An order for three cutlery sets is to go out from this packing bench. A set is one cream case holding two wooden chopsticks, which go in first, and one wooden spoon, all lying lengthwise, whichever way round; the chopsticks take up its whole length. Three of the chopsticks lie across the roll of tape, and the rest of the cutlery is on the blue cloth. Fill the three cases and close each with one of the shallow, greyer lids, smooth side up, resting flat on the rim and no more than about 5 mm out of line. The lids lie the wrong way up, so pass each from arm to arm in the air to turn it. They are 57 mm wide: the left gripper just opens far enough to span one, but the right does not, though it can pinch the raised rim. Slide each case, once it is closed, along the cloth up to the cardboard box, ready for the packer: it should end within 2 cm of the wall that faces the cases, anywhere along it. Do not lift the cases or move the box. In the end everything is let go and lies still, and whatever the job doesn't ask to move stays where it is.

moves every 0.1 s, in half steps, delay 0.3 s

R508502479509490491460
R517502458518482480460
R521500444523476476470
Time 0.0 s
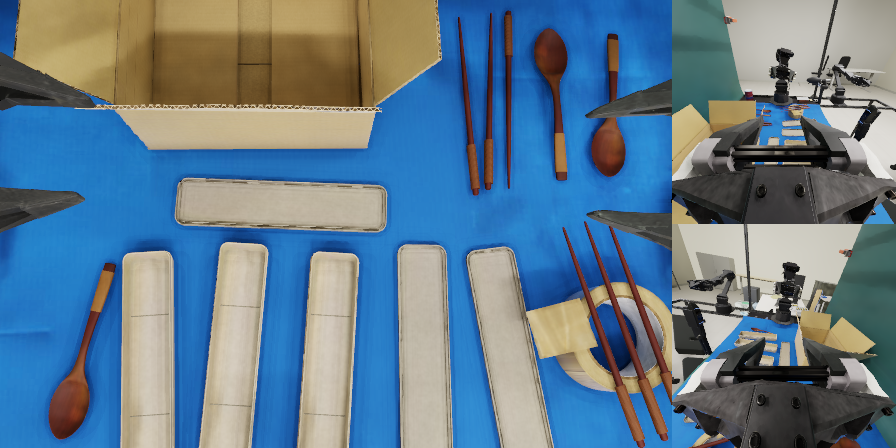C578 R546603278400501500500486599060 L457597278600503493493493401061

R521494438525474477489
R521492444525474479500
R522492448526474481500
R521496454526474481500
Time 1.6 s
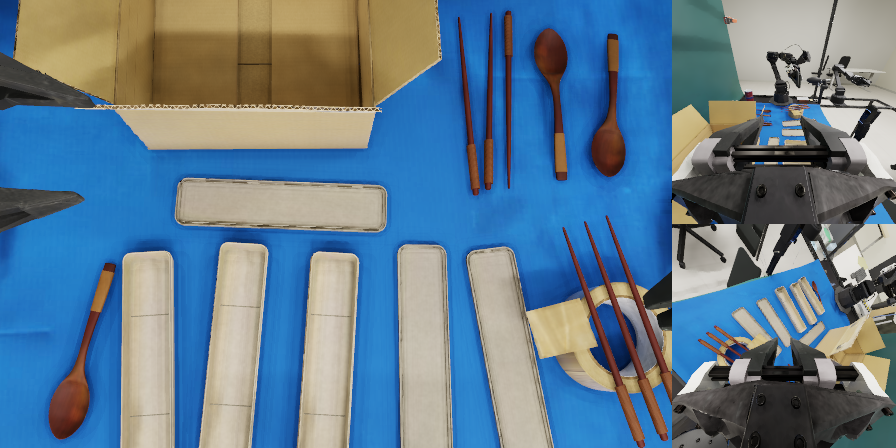C578 R563618256430565469431450551017 L457597278600503493493493400061

R514522482524472483500
R512524483524472483500
R512526485524472481500
R512526487522472480500
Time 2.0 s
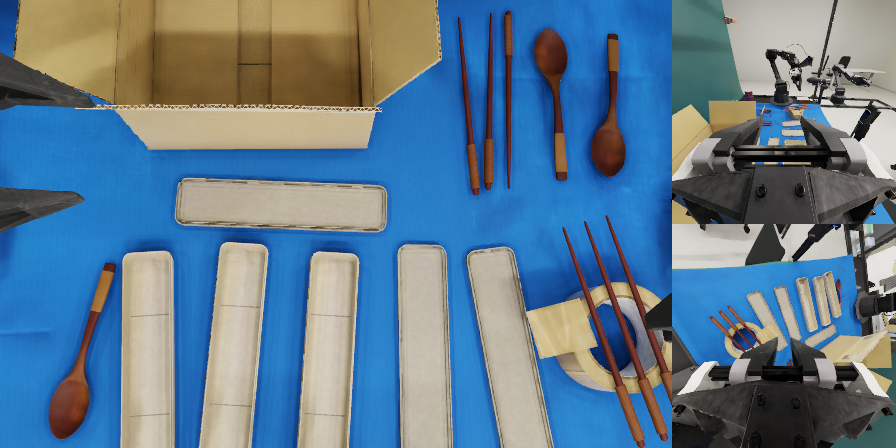C578 R567624254445578471417452529017 L457597278600503493493493400061

R510526487523472478500
R509528489523474478500
R507528489521472478500
R505528491521472478500
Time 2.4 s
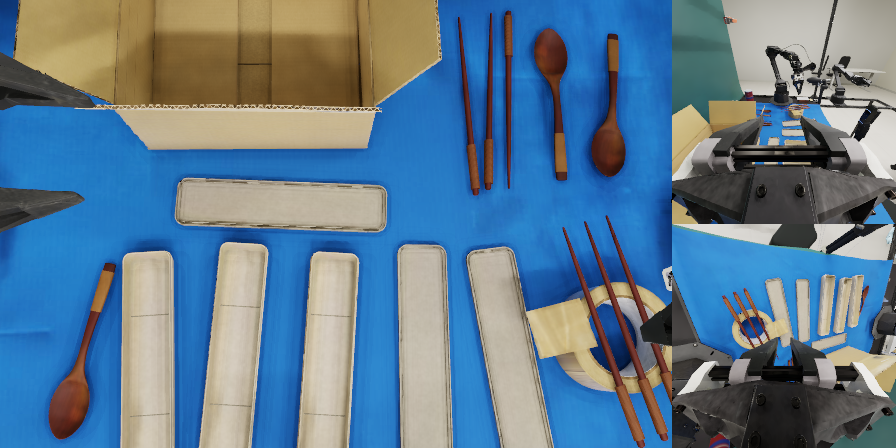C578 R569631254461589477408461506017 L457597278600503493493493400061

R503528492521472478500
R501528492514480483500
R497522492507488491500
R495516491502492496500
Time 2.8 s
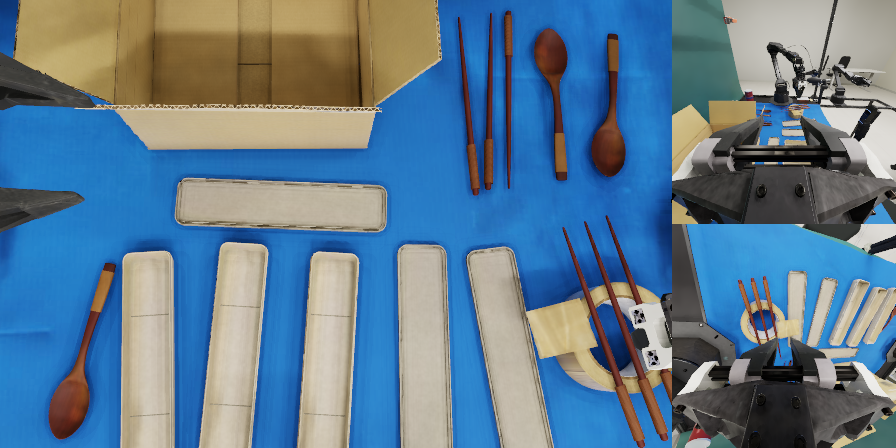C578 R571638254479597485404477485017 L457597278600503493493493400061

R497512494500494498500
R499512494500496496500
R500514496502496496500
R502516498
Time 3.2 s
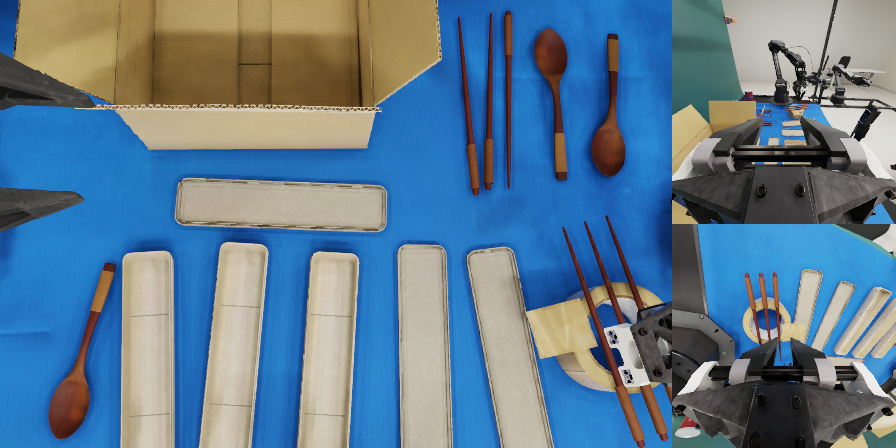C578 R570641253484598488404482478017 L457597278600503493493493400061

R502516496502496496500
R504512498
R504506498
R504502498
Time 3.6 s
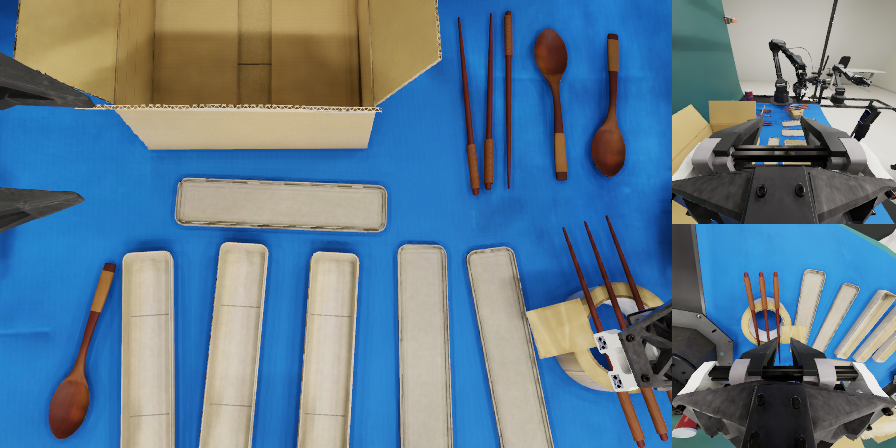C578 R570644253486599489404484476017 L457597278600503493493493400061

hold
R502500496
R504500498
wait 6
R502516502503502494500
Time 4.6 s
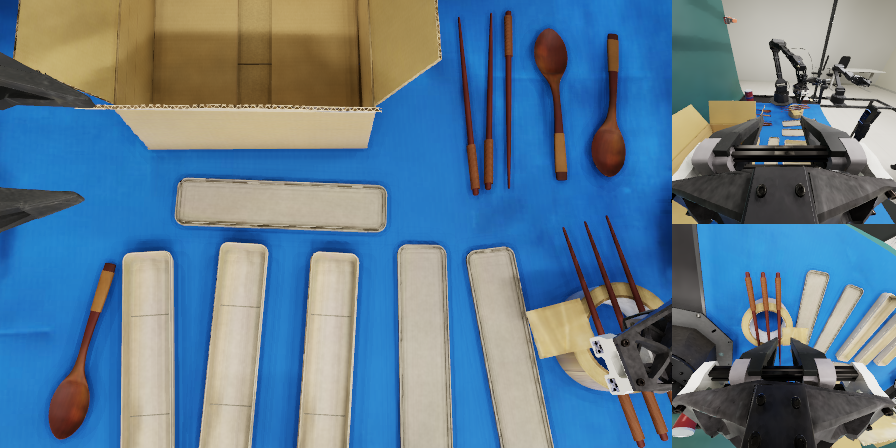C578 R570645253487599490404485475017 L457597278600503493493493400061

R504534504506502487500
R503542508508504483500
R501542508508504485500
R499540508508504487500
R499536506507502489500
R500534504505502491500
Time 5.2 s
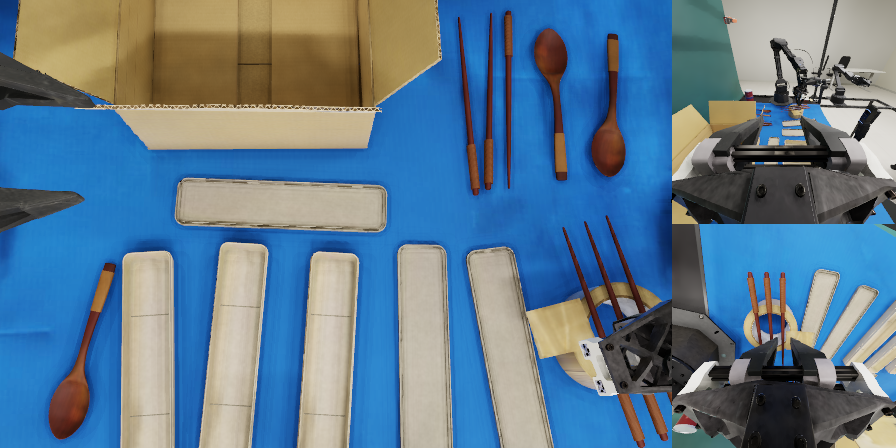C578 R571650253496600494403494475017 L457597278600503493493493400061

R500532504505502491500
R498522504505502494500
R497512506
R496504504
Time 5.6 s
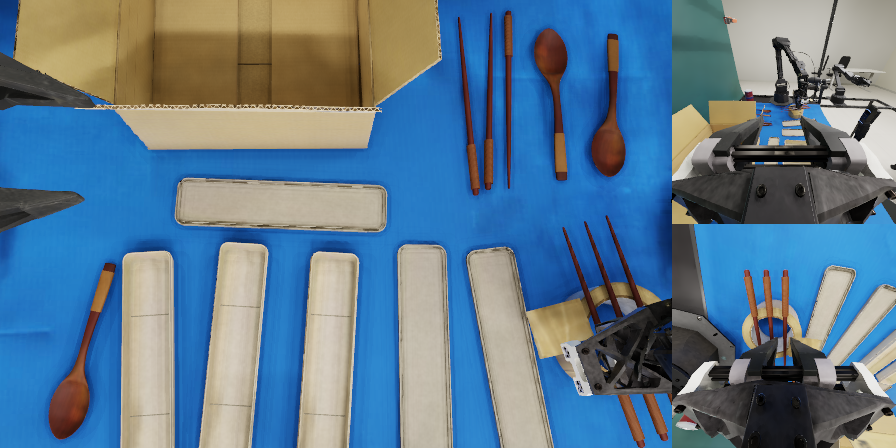C578 R572656253502600497403501475017 L457597278600503493493493400061

R495504506
R496504504500502500484
R497504506500502500484
R499504506502502498495
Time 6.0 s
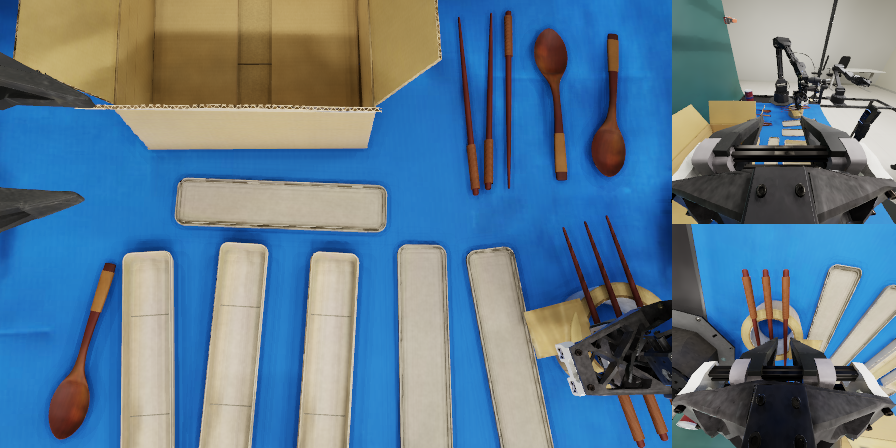C578 R572657254503600498403502475016 L457597278600503493493493400061

R500504504
R500504504
R500502504
R499504506
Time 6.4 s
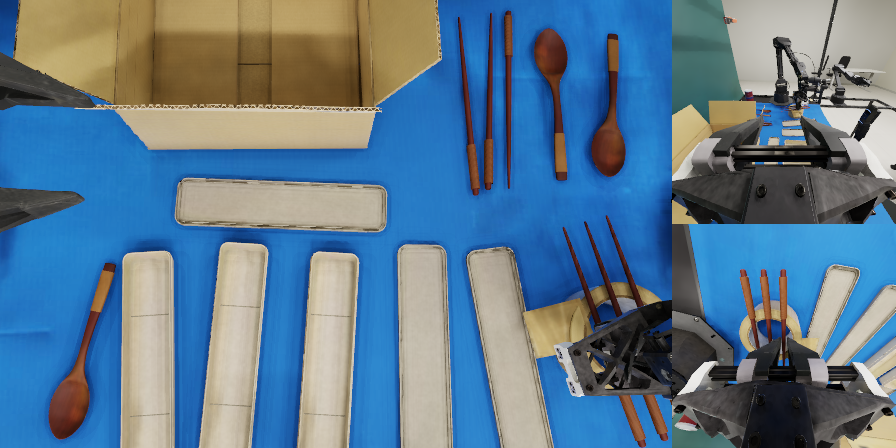C578 R571657253502600497403501475005 L457597278600503493493493400061

R482466502500504500496
R466430500498506500496
R436438493496510504496
R417466488495512506496
R407490487495512506496
R403496487495512506496
R401498487495514507496
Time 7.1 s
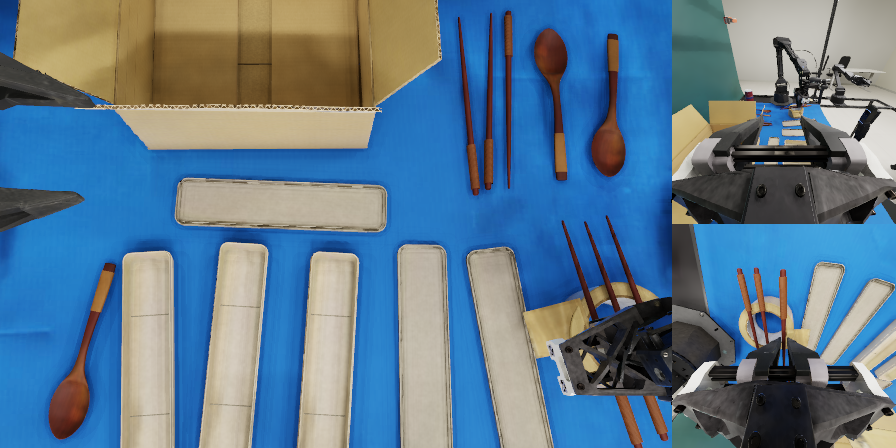C578 R564650253503600497402503480005 L457597278600503493493493400061

R403496487495514507496
R403496487495514507496
R401496487495514506496
R401496487495514506496
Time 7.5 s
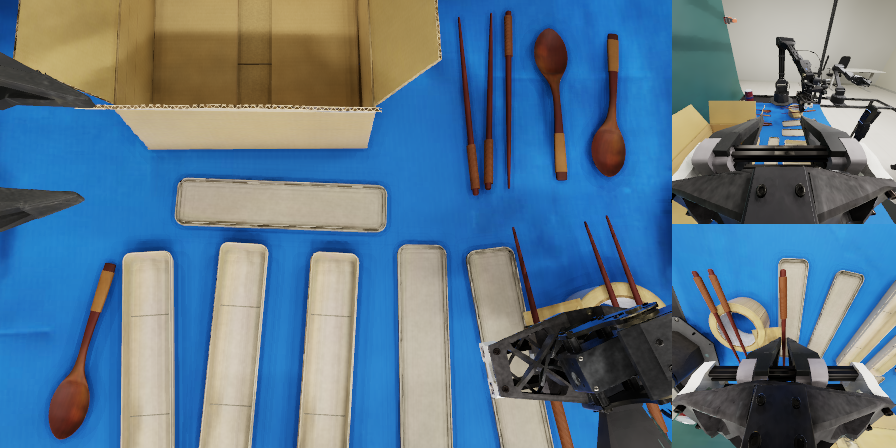C578 R550652251502600496401502486005 L457597278600503493493493400061

R403496489495514506496
R403494489493514507496
R403492489493516507496
R403494489495516507496
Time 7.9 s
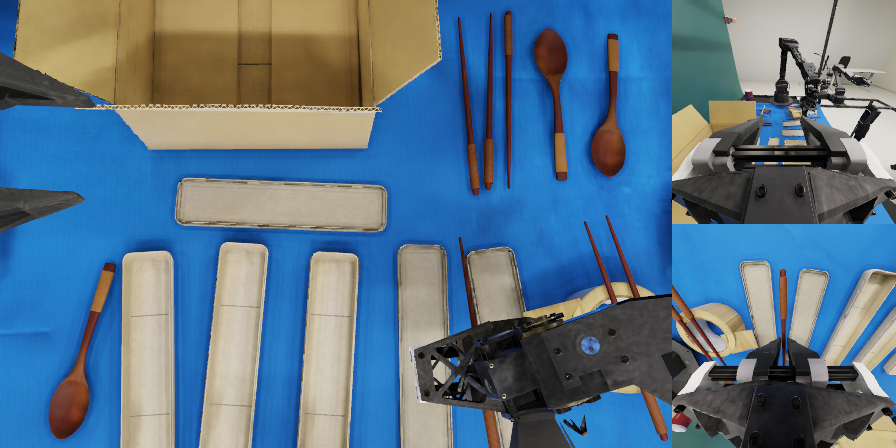C578 R535654248502600494400501493005 L457597278600503493493493400061

R405490489495514507496
R410488492495512507496
R430486494495510507496
R444492498497510508496
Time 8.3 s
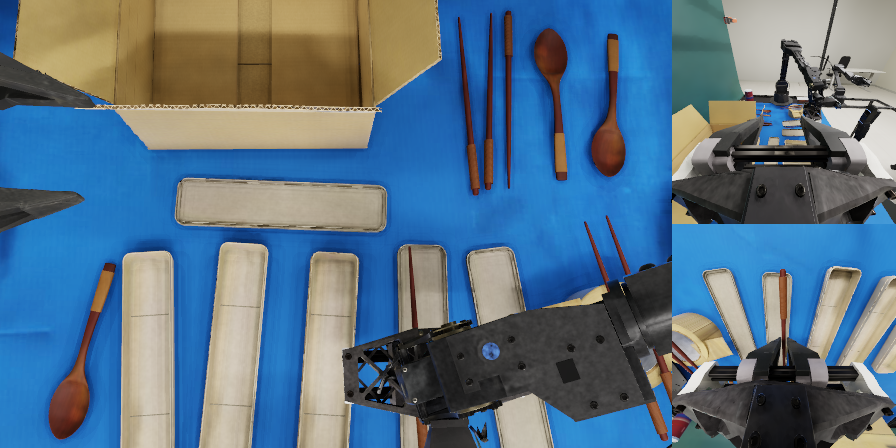C578 R521656246500600492400500500005 L457597278600503493493493400061

R452496497497508508496
R456498497497508508496
R460494497497506508496
R464490500497506508496
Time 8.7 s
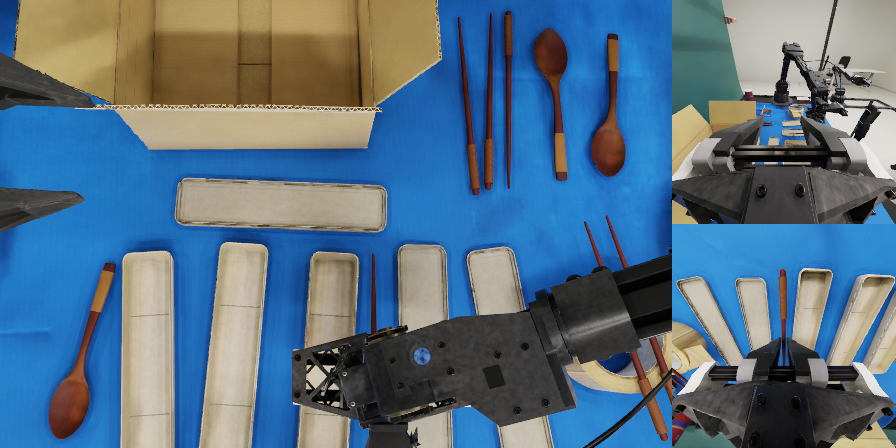C578 R512659245500600491400500504005 L457597278600503493493493400061

R466488500497506508496
R468486498497506508496
R468484498495506509496
R470486501495506507496
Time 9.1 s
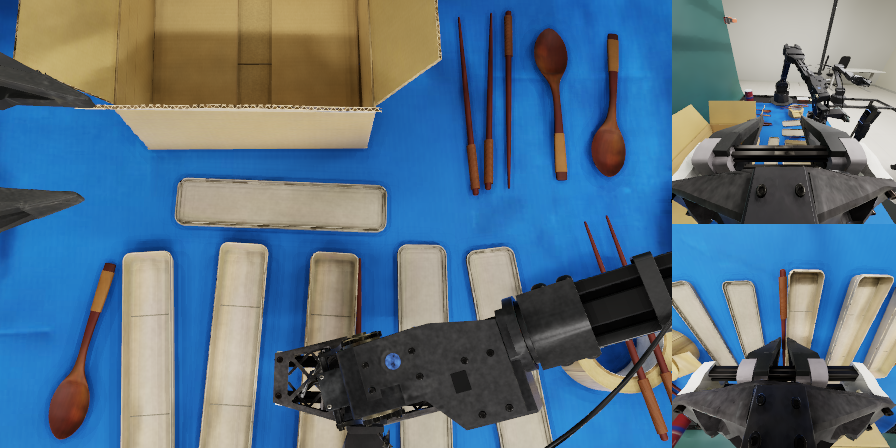C578 R509662244500600492400500506005 L457597278600503493493493400061

R470482503497504508496
R476478501497504508496
R480474500497504508496
R482476502497504508496
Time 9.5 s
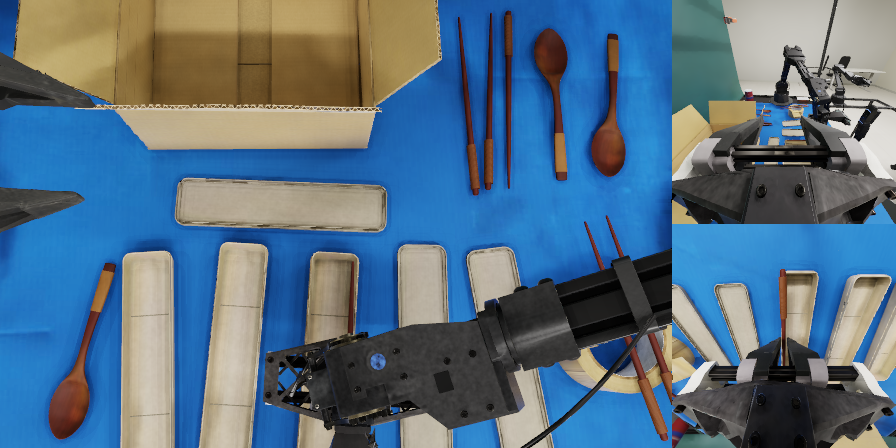C578 R507663244499600491400500507005 L457597278600503493493493400061

R482476502497502508496
R482474502497502508496
R486478500497502506496
R490482501
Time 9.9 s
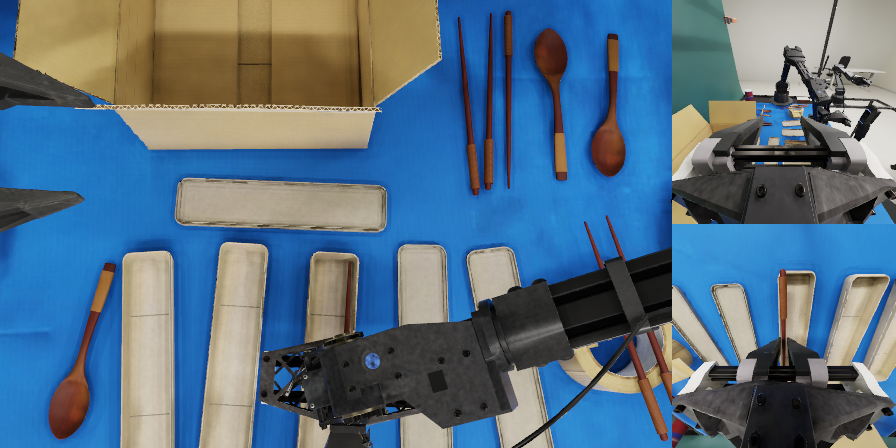C578 R506663244499600490400500508005 L457597278600503493493493400061

R494484497
R496488500
R496488500
R500492500
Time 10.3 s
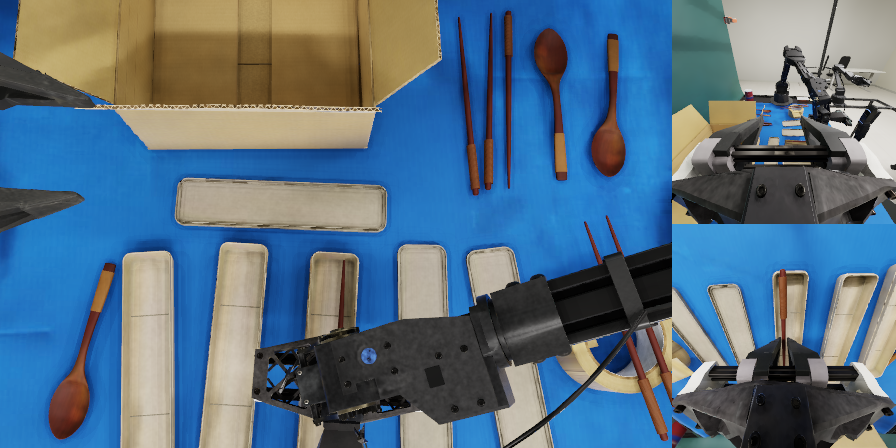C578 R505662244497599490400498508005 L457597278600503493493493400061

R500494500
hold
hold
hold
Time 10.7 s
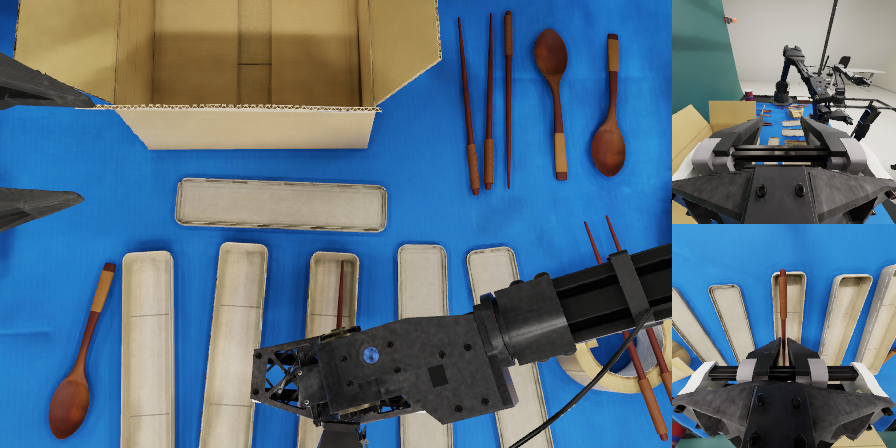C578 R504661244496599489400497508005 L457597278600503493493493400061

R500522498502500498496
R503538494504500496496
R504544496505500494496
R504544498503500494496
R507534507503498494496
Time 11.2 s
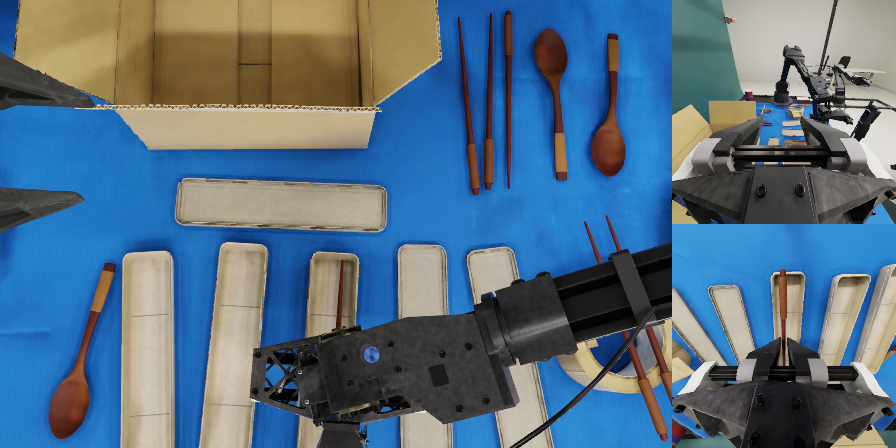C578 R504661244495599490401496509005 L457597278600503493493493400061

R506526517503498492496
R508524515503498492496
R509524513503498492496
R507526505507498495496
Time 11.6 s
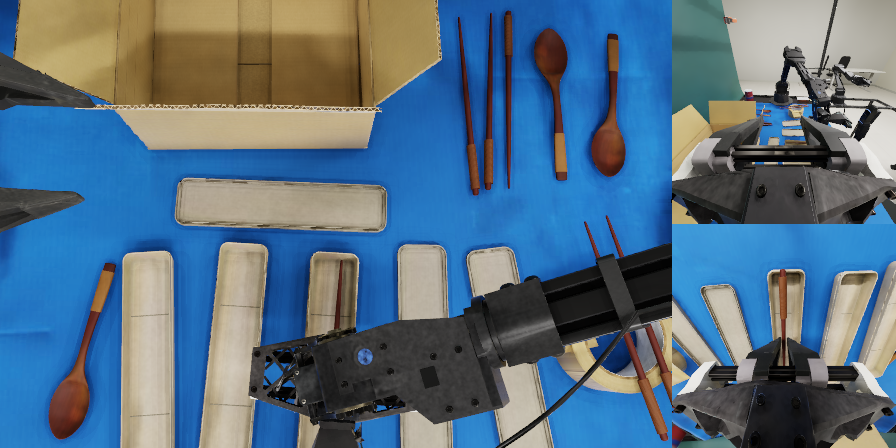C578 R504664245496599490401497510005 L457597278600503493493493400061

R508532501508496497496
R506534499510496497496
R507538495510498497496
R511534493509498495496
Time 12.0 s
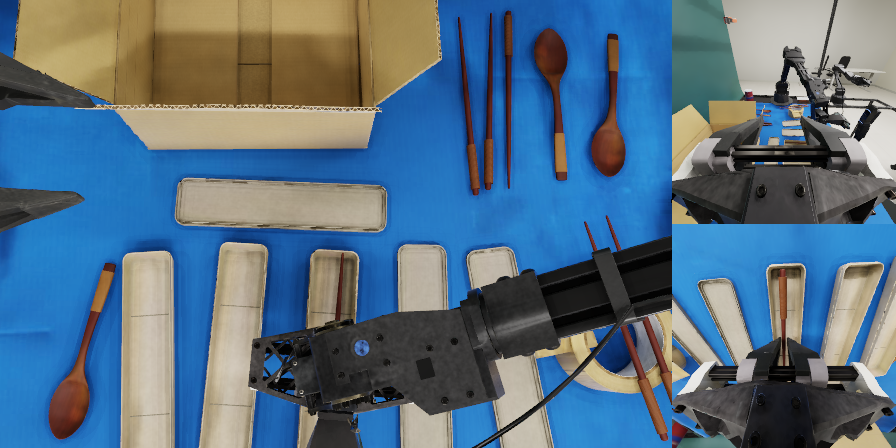C578 R504665247497600492401498510005 L457597278600503493493493400061

R509526491506496497496
R507522489
R508524483502496498496
R508522483
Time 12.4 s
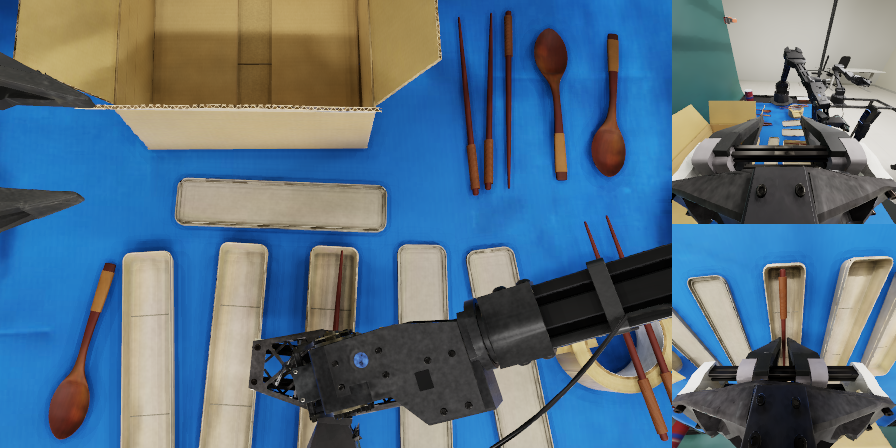C578 R504666247496600496401497511005 L457597278600503493493493400061

R510522487
R511522493503498494514
R511520495503498494506
R511522495503498494500
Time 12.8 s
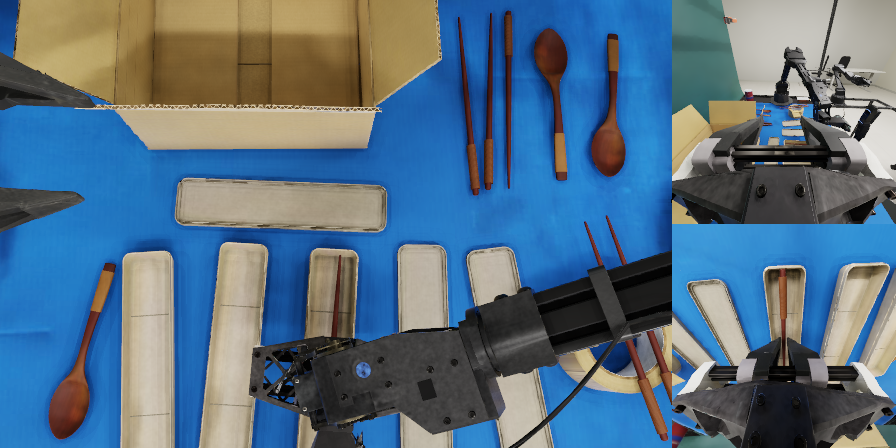C578 R503667246495600496401495510005 L457597278600503493493493400061

R509522495
R507518495
R504510496
R502504500
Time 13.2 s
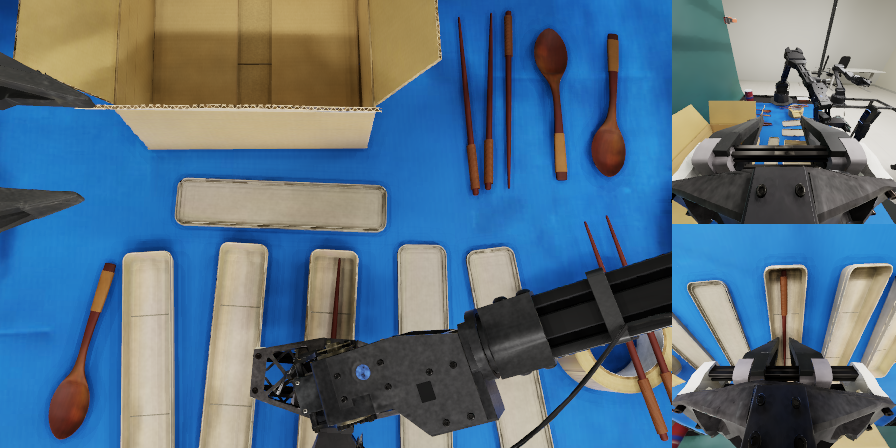C578 R504668245496600497401497510011 L457597278600503493493493400061

hold
hold
R496470500498500504500
R496442500497500508500
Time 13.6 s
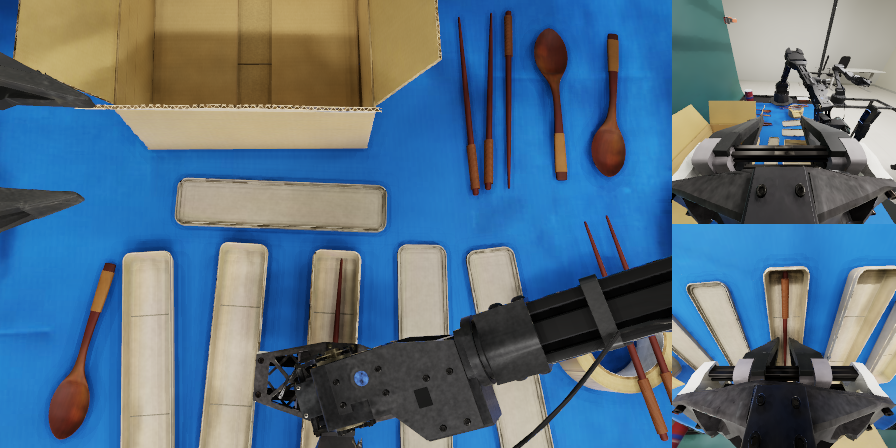C578 R505669245498600497400498509011 L457597278600503493493493400061

R518414502497496510505
R542396503497494512505
R568422508497490508500
R583452510498488504500
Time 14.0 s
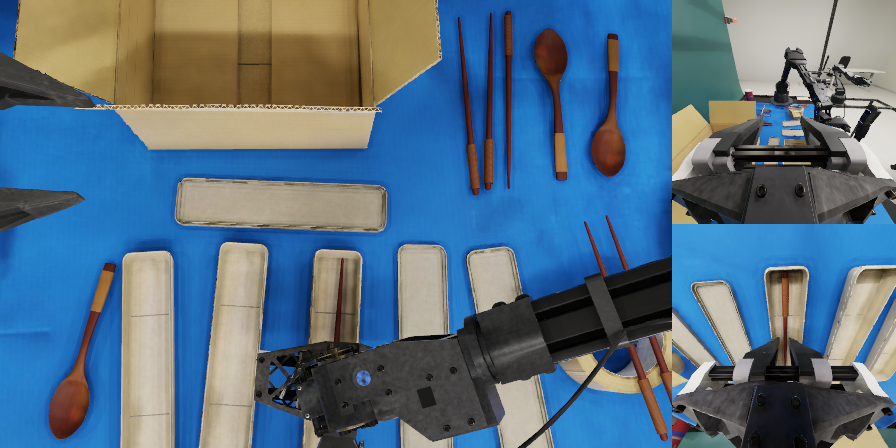C578 R505664245496600497401496509012 L457597278600503493493493400061

R587470512498488504500
R565480510498490504500
R565484510498490504500
R575484513500490502500
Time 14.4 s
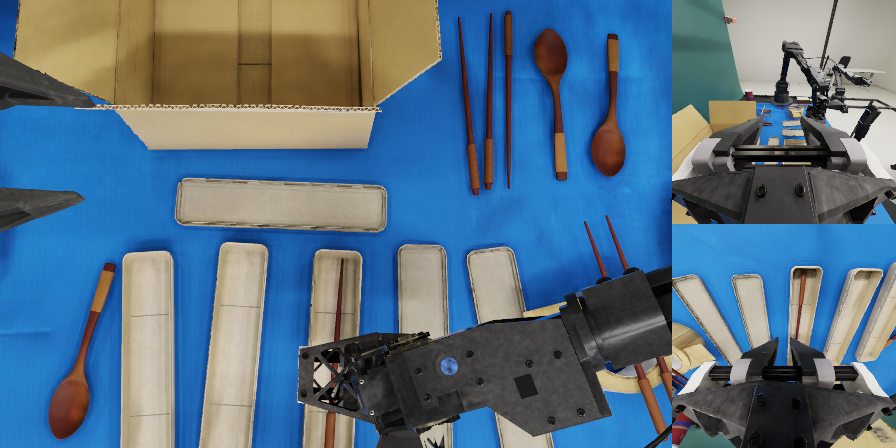C578 R517653247493600495400493504015 L457597278600503493493493400061

R583482512500488504500
R564486507500490502500
R565488510498490502500
R575488513500490502500
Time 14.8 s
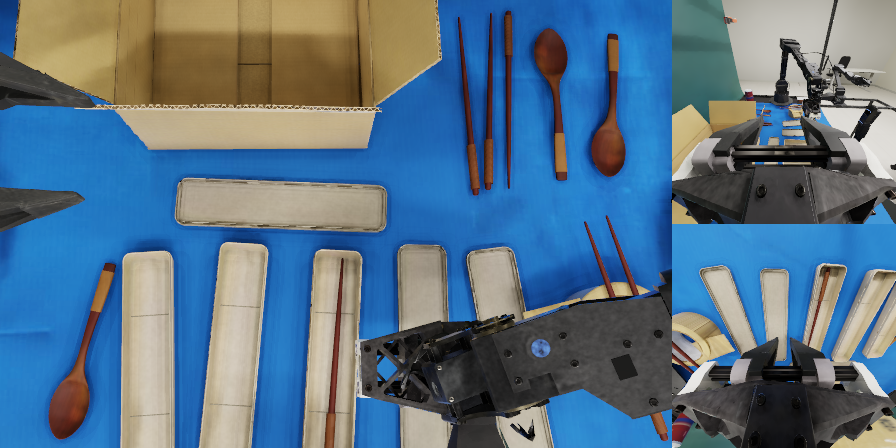C578 R529650248491599494400490499015 L457597278600503493493493400061

R587486514500488502500
R566492508500490502500
R567494510500490500500
R577494513500490500500
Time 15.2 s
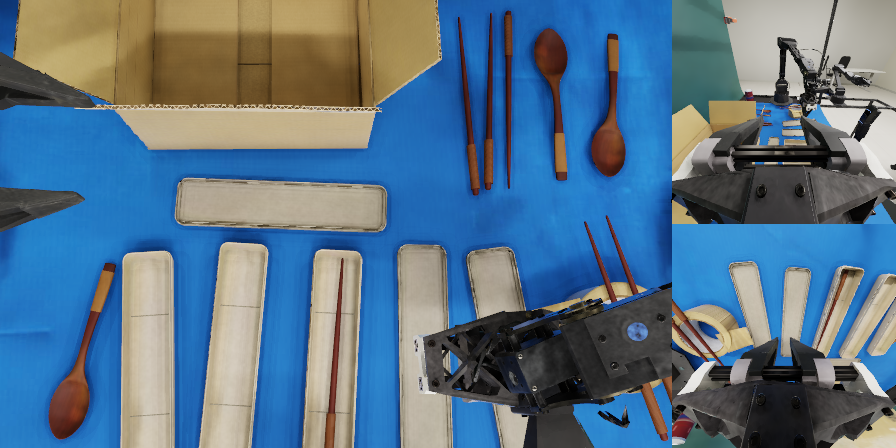C578 R540647250489599493401488494015 L457597278600503493493493400061

R587492514500488500500
R567498512500490500500
R567500512500490498500
R577498515500490498500
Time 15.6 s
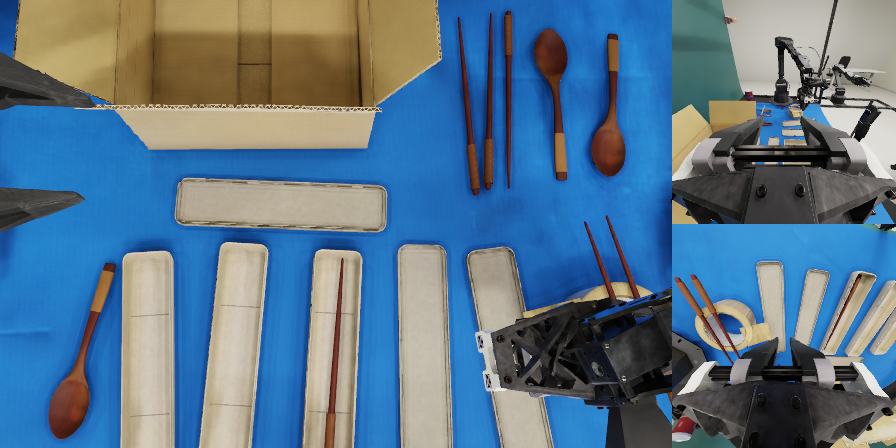C578 R551644251486599491402486489015 L457597278600503493493493400061

R581496511500488498500
R567500510500490498500
R557514511502492496500
R549524510502494496500
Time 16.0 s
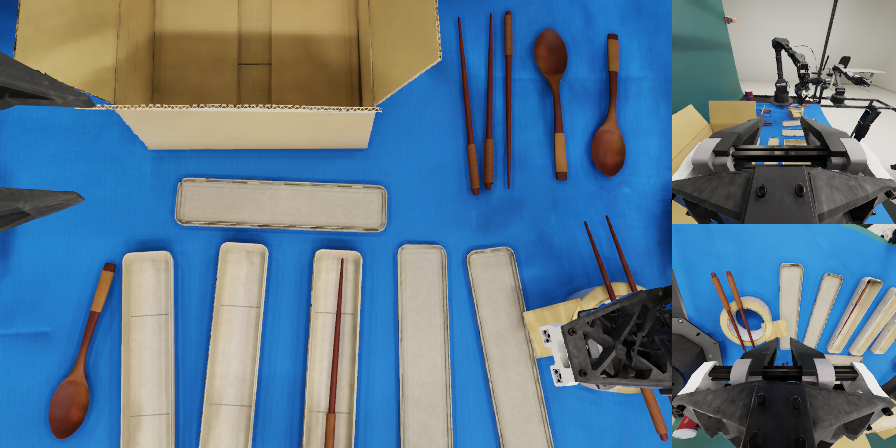C578 R562641253485598489403483484015 L457597278600503493493493400061

R543528509502494496500
R535526508502496496500
R529524507
R525522507502498496500
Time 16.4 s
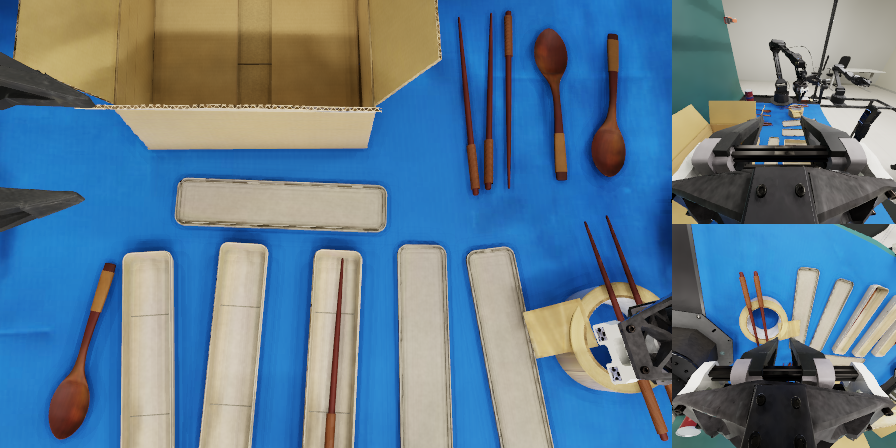C578 R570641254484598488404482480015 L457597278600503493493493400061

R525522507
R523522507
R523522507502498496500
R519520506
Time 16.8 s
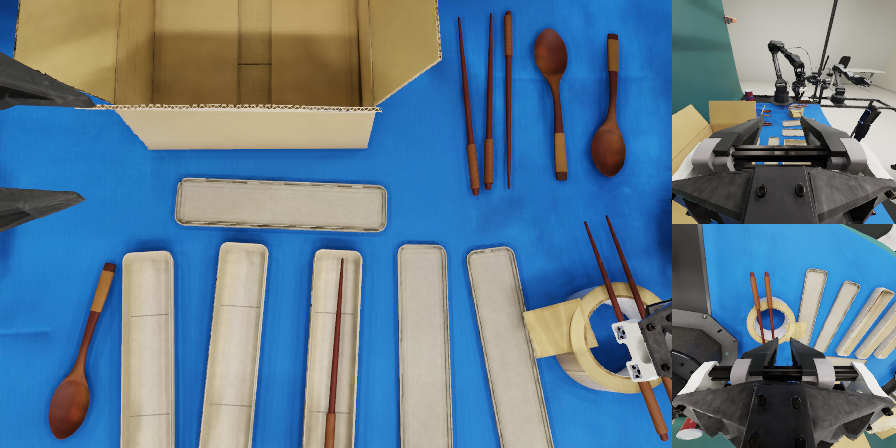C578 R574643255484598488404482479015 L457597278600503493493493400061

R515518506
R511516505503498494500
R509516505503500494500
R509518505503500494500
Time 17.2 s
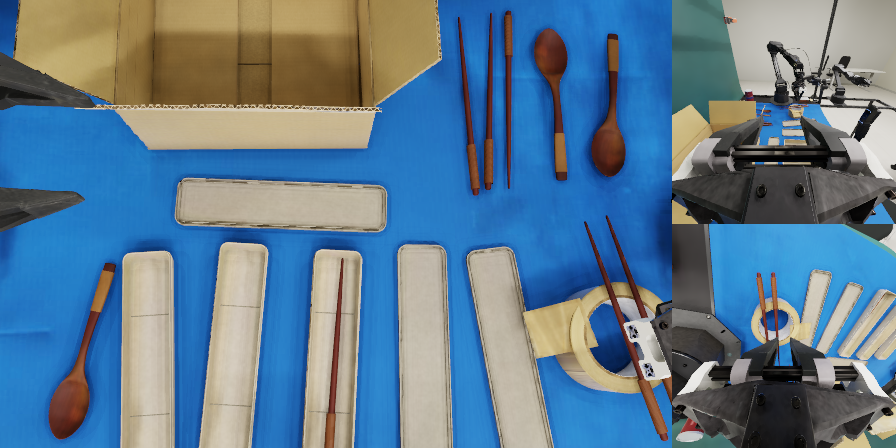C578 R576643255483598487404481478015 L457597278600503493493493400061

R507518505503500494500
R506514503503500494500
R504508502
R502504502
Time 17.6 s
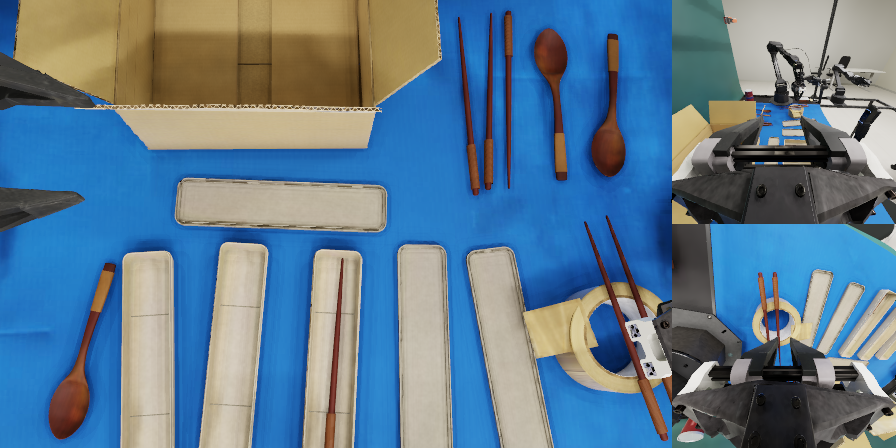C578 R576644255484598488404482478015 L457597278600503493493493400061

hold
hold
hold
hold
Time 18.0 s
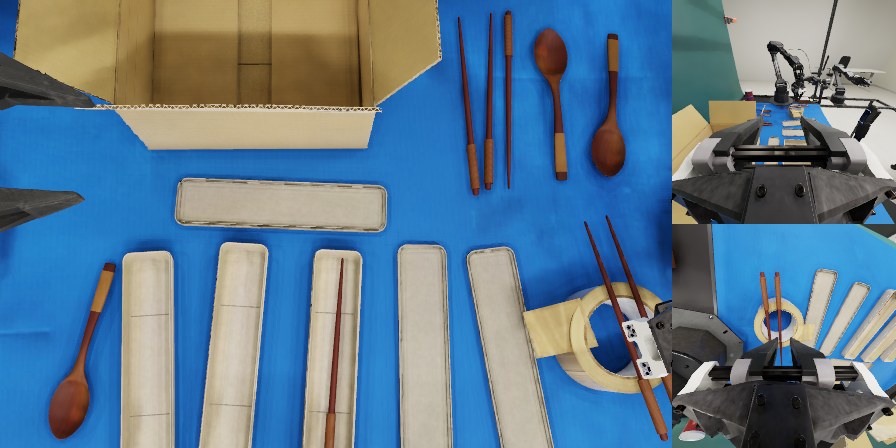C578 R577645255486598488404483478015 L457597278600503493493493400061

R502528502507500491500
R502556504512500479500
R502556504512498481500
R500544504508500485500
R500536502507500489500
R500534502507500491500
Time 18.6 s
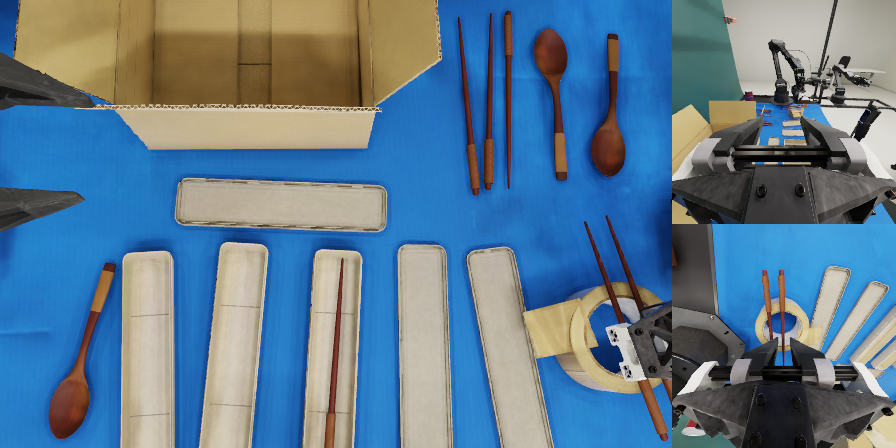C578 R577652256495600494403494476015 L457597278600503493493493400061

R498520500503500494500
R498508500
hold
hold
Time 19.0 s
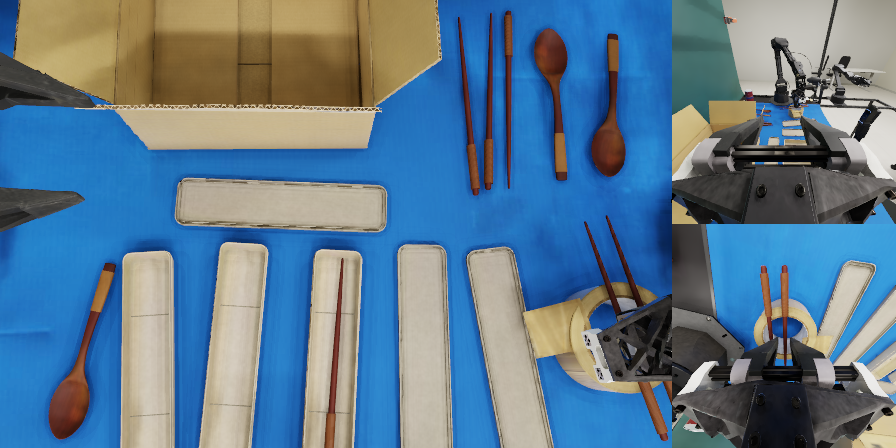C578 R577658256502600498403501476015 L457597278600503493493493400061

R498498502500500502485
R498496500500500502485
hold
hold
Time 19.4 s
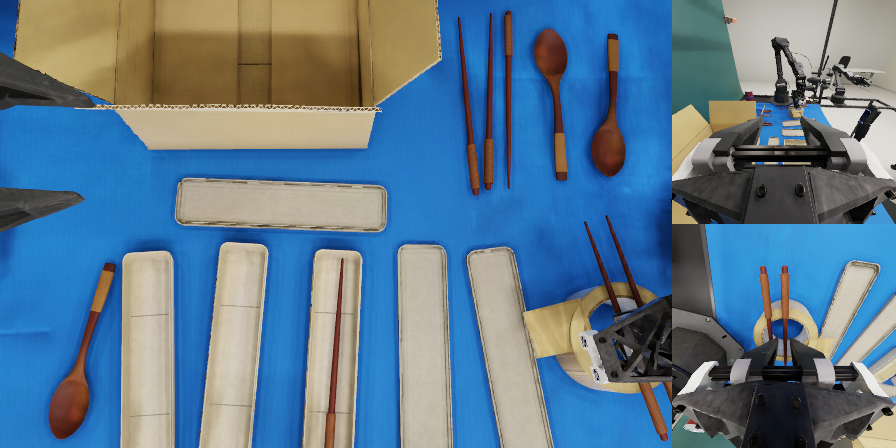C578 R577658256502600498403501476005 L457597278600503493493493400061

hold
hold
hold
hold
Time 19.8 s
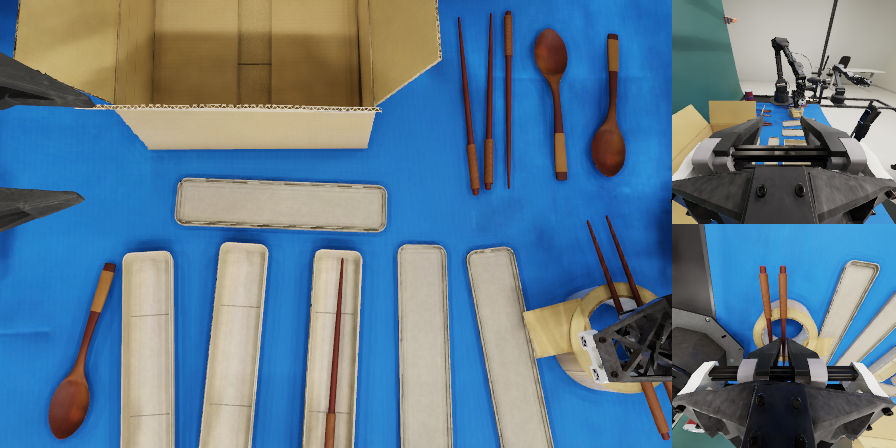C578 R577658256502600498403501476004 L457597278600503493493493400061

R484464498500502500497
R468428496498504502497
R439438491498508504497
R421470487496510504497
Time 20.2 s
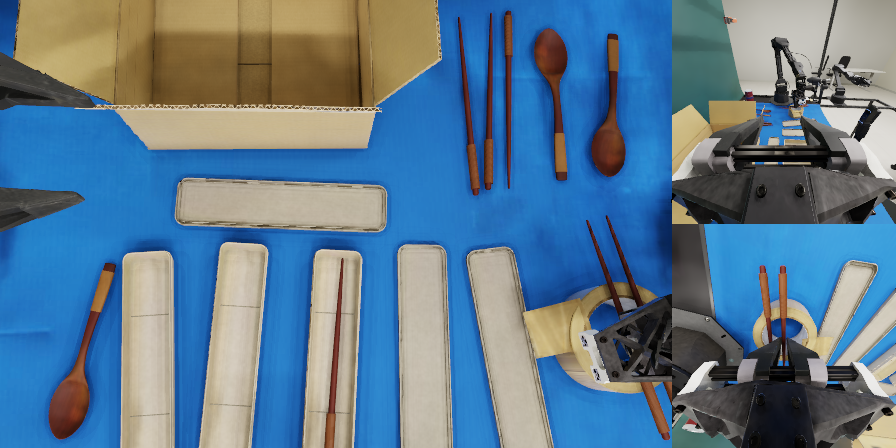C578 R577656256502600498403501476004 L457597278600503493493493400061

R415494486496508502497
R413500486496508502497
R409502486496510504497
R411504484496510504497
